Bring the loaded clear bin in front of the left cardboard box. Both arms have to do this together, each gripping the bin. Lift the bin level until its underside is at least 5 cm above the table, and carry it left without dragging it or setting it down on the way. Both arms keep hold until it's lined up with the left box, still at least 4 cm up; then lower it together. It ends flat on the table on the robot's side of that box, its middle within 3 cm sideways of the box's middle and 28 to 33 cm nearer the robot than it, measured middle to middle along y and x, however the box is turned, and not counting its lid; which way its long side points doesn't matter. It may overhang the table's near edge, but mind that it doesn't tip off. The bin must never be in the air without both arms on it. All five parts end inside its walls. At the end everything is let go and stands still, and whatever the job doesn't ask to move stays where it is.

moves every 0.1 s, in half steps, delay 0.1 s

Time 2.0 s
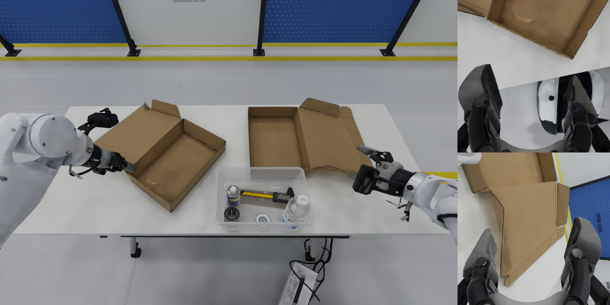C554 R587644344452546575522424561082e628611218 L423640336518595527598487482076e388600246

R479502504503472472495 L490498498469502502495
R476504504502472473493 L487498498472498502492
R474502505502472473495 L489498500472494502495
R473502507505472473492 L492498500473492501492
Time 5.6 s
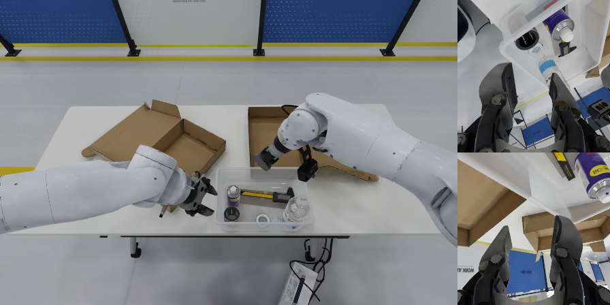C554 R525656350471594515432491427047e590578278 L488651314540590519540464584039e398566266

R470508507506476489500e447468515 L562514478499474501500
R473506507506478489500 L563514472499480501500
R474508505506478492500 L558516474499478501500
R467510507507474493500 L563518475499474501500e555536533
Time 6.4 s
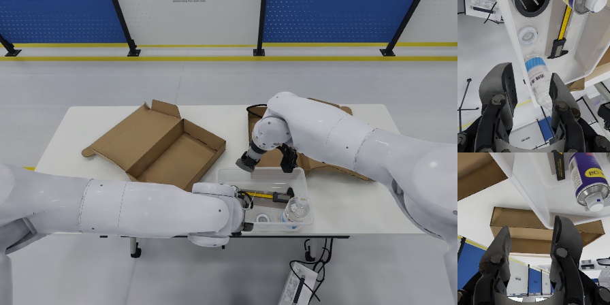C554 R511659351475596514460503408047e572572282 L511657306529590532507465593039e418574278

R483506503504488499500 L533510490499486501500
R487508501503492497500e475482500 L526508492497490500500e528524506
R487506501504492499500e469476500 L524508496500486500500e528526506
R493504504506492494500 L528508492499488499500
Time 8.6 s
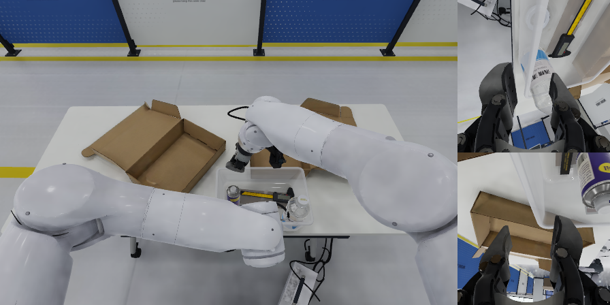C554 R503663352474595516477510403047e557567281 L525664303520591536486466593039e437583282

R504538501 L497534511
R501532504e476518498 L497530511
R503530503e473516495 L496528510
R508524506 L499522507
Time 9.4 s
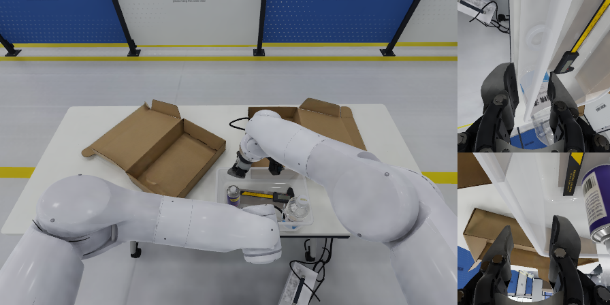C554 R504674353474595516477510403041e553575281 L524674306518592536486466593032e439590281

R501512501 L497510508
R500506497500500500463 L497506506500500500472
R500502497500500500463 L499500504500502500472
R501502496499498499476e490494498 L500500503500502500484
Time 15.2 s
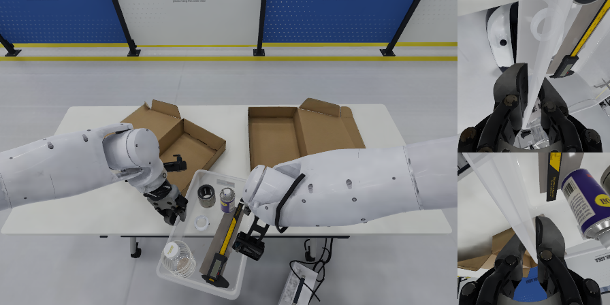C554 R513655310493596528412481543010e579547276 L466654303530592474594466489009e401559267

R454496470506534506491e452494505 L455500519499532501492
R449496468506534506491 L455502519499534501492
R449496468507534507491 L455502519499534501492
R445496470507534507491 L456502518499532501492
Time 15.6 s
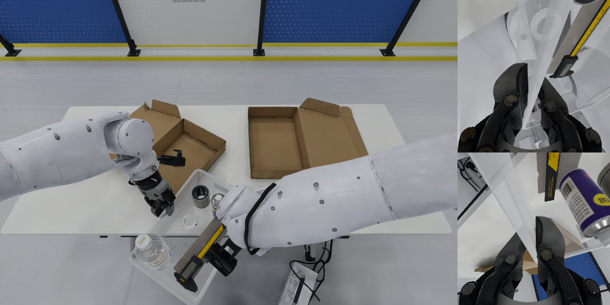C554 R504655301497595531426477563010e569547277 L457653307522592467588467465009e404559269

R442496470507534504491 L455504516499532501492
R441496474507532504491 L457504516499530501492
R446496480507528504491 L463502514500524503492
R456496487507524504491 L470502510500518503492
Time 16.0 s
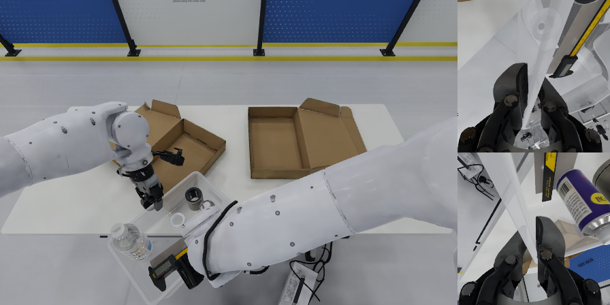C554 R493655293502594534443473578010e557550277 L449653310514592463577467445009e407560272

R465496493506518503491e469524502 L476502507499514501491
R473498495504516501491e477522503 L480504505499512501491e520484509
R477498497503514503491 L483504503499510501491e523478509
R480496503504512501491 L483502503500508503491
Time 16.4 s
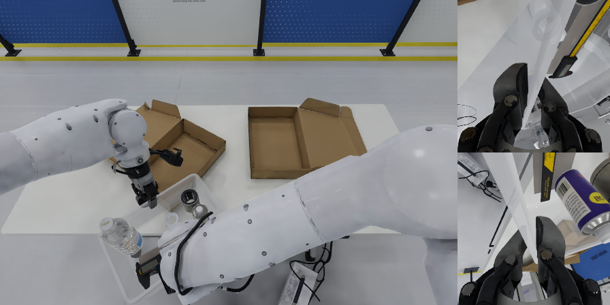C554 R486655289504594535452471583010e550554278 L445653312509592462570466437009e409560273

R484496504504510501491 L486502503
R487498504504510501490 L489502503499504501491
R487496504504510501490 L490500501499506501491e518484504
R487498504504508501490 L490502501500506500491e523480506
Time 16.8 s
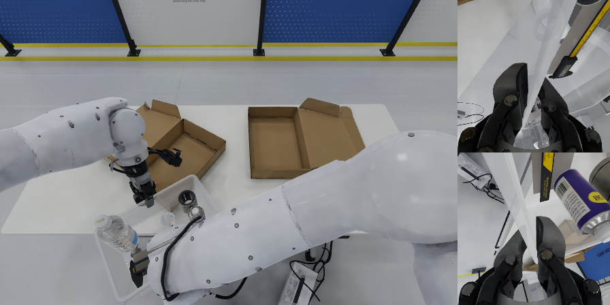C554 R483655288506593535457470585011e547555277 L443654312507592461567466433009e411558274

R490498507504508501490 L489500503
R494498508504506501490 L492502500
R498496510 L497502500
R501496510 L497502500
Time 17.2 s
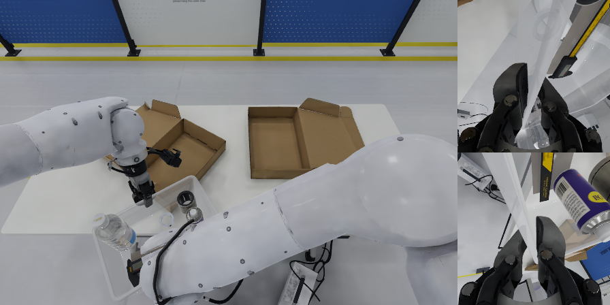C554 R481655287506593536459469586011e545556277 L442653313507592461565466432009e413556274

R501496510
R501496510
R501496510
R501496510
R501498510
R501498507
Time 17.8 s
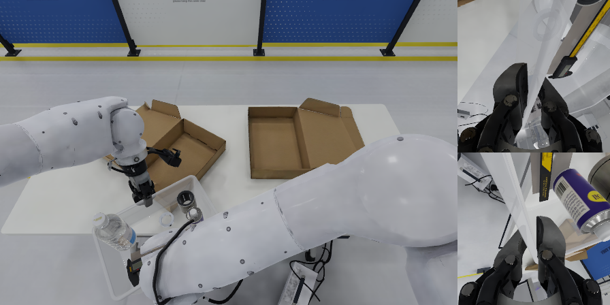C554 R481655288506593536460469586011e545556277 L442653313507592461565467432009e413556274

R501498507
R501498507
R491526508 L490528501
R481554513 L483556503
R483552508 L483552500
R493548507 L493548499
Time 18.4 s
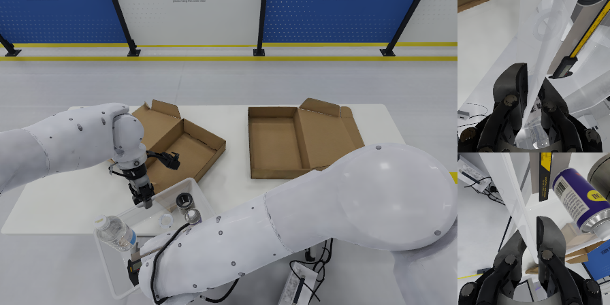C554 R479661288506593537460469586012e542560277 L440660313507592461566467432009e414559275

R500548508e499546507 L500548500
R501548504e503550509 L501548496e521522513
R500540503 L501538496e520516512
R500530506 L500530497
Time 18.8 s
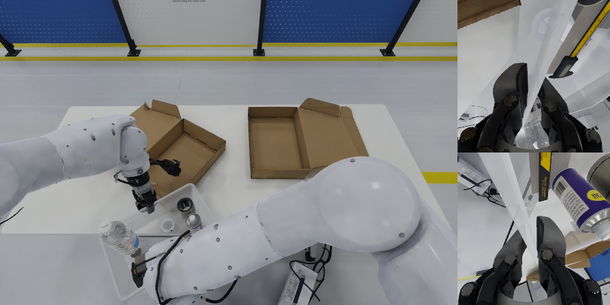C554 R479670289507593537460468586012e540568277 L440669314506592461566467432009e416564277

R500516506 L500516497
R500514506e507522504 L501514499
R499516507e507528504 L500514500
R500518503 L503516497
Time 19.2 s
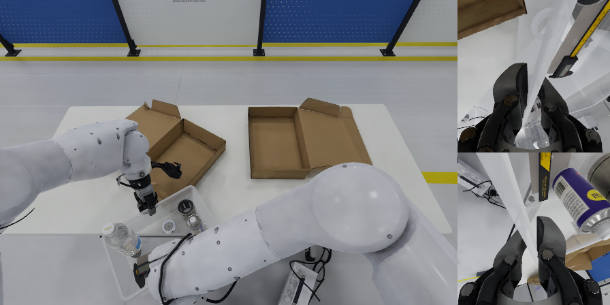C554 R479674289506593537460468586012e540572277 L439673314506592461566467432009e418566278

R501516504 L503516497
R500510506 L501512499
R499510504 L501510499
R499514504e507522501 L501512499
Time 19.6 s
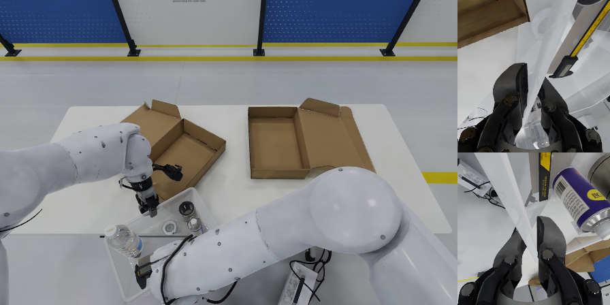C554 R479676289507593537461469586012e540575278 L439675313506592461566467432009e419568279

R500510506e508522503 L501510499
R501508501 L501506496
R501506501 L503506494
R501506501 L503506494
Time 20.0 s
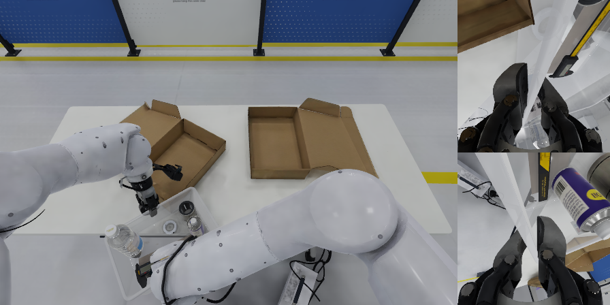C554 R479677289507592538461468586012e541577278 L439676314506592462566467432009e419569279

R501506501 L503506494
R501506501 L503504494
R501506501 L503504494
R501506501 L503506494
R501506501 L503506494
R501506501499500501535 L503504494499502501529
R501506501499500501535 L503504494499502501529
R500504497497498500528 L504502496499502499523
R496500493497498500508 L506496500500502497506
R500480489 L501476504
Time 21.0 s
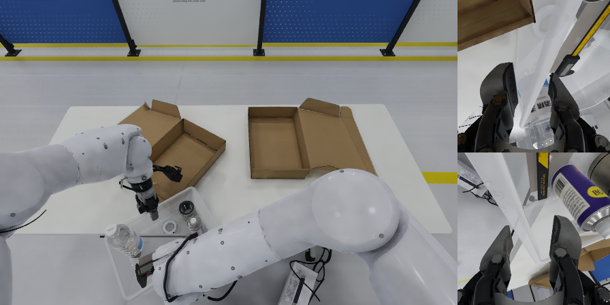C554 R479677290507592538461468587046e542576278 L439677313505592461566468432037e419568279

R504460482 L496456510
R506436475 L491432520
R510424470 L490420521
R507426473 L491424523
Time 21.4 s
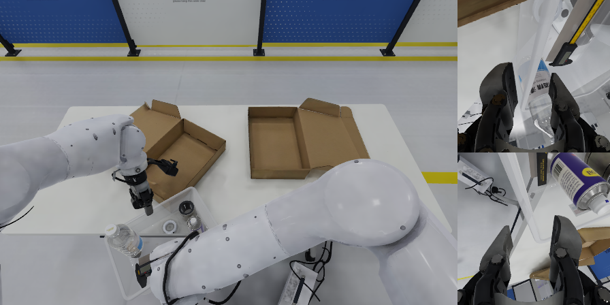C554 R482665287508592537462468587046e545571279 L435665316505592460566467432038e417564278

R506436475 L494434520
R500466483 L500462511
R497490491e496478496 L504486507
R499502493e493484496 L507498501
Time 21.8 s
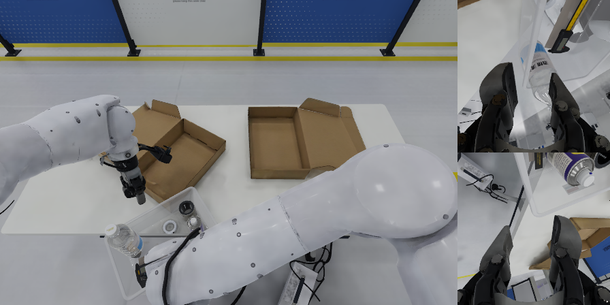C554 R483657285507593537462468587046e548565279 L434657318505592461566468432038e416560276

R497502494 L507498501
R497506491 L507498501
R496506490 L507500501
R496504493 L507500501
R494504491 L507498501
R496504493 L508498500
R496504493 L508498500
R496504493 L508498500
R496504493 L507498501
R496504493 L507498501
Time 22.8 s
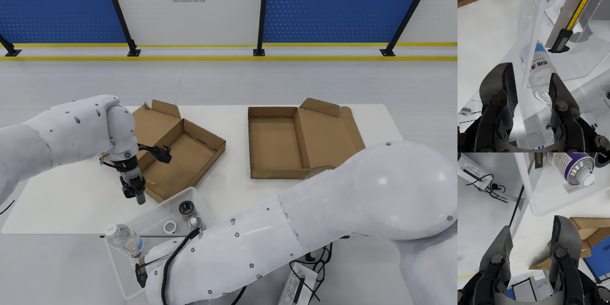C554 R483657285507592537462468587046e547563279 L434657318505592461566467432038e416560276

R497504494 L506500500
R499502496 L506500500
R500502497 L506498500
L504498501
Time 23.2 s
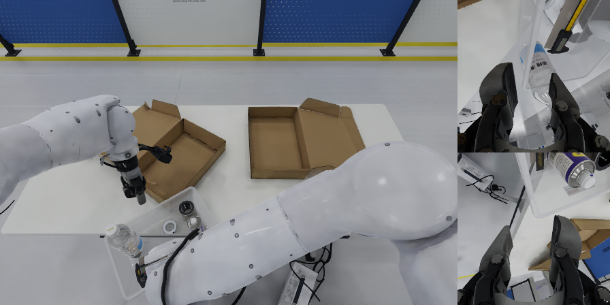C554 R483657285507593537461468587046e547563279 L434657318505592461566467432038e416560276

L504498501
L504500501
hold
hold
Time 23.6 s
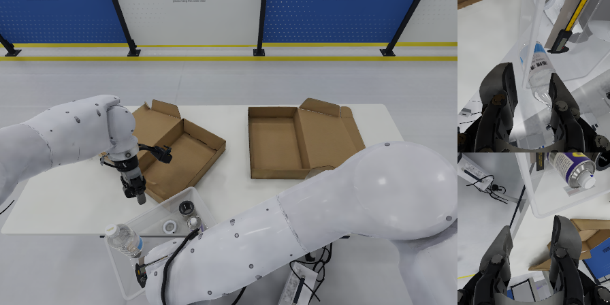C554 R483657285507593537461468587046e547563279 L434657318505592461566467432038e416560276

L504498501
L504498501
hold
hold
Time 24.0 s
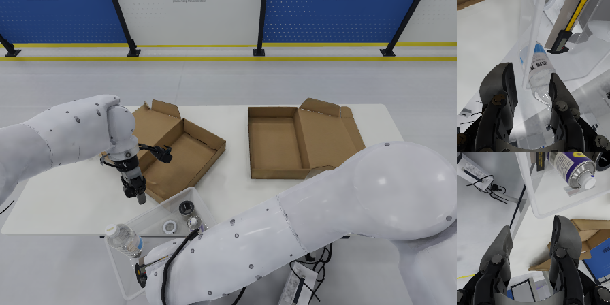C554 R483657285507593537461468587046e547563279 L434657318505592461566467432038e416560276

hold
hold
hold
hold
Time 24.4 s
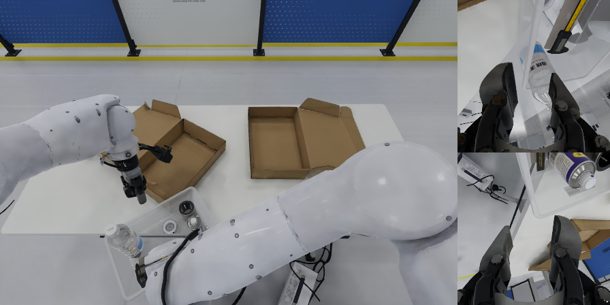C554 R483657285507593537461468587046e547563279 L434657318506592461565467432038e416560276

done
